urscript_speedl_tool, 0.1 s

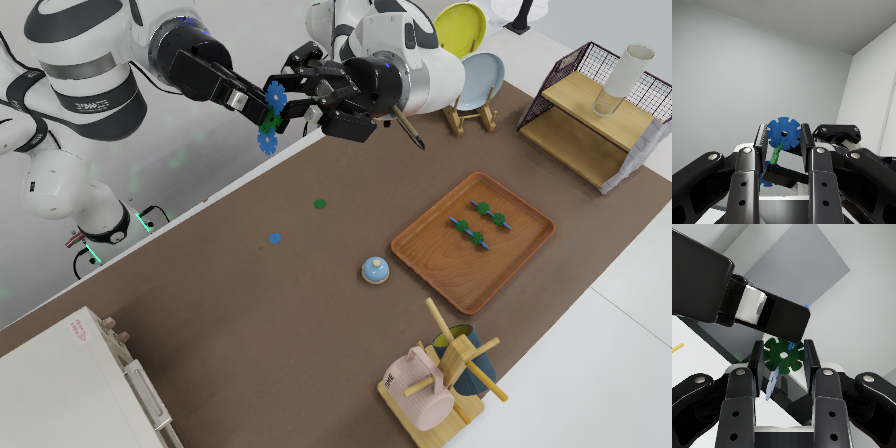R -74 321 349, 69 -6 -72, -52 -74 -43, 32. L -55 303 359, -66 -43 -62, -55 -27 79, 32. Camera 957, 0 83 55, 100 1 0

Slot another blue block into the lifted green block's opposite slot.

speedl(in_tool([0.000, 0.000, 0.000, 0.00, 0.00, 0.00]), a=5) # right
rq_move(255) # right
speedl(in_tool([0.000, 0.000, 0.000, 0.00, -0.10, -0.11]), a=5) # left
rq_move(125) # left
